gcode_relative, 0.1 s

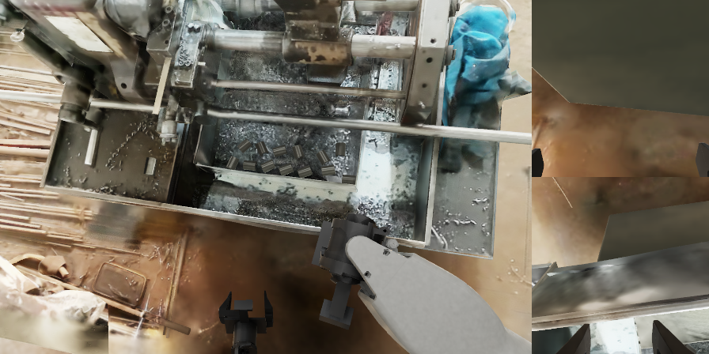R 704 21 198, -1 0 -100, 29 96 0, 36. L 603 295 -204, 78 11 -62, 1 -99 -16, 89. Base. Camera 689 24 882, 21 20 -96, 0 -98 -20

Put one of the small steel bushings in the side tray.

T1 G91 G1 X0.0 Y0.0 Z0.0 A0.0 B0.0 C0.0 S35.7
T2 G91 G1 X0.0 Y0.0 Z0.0 A0.0 B0.0 C0.0 S89.1
M100 (base) 4.8 -0.1 0.2
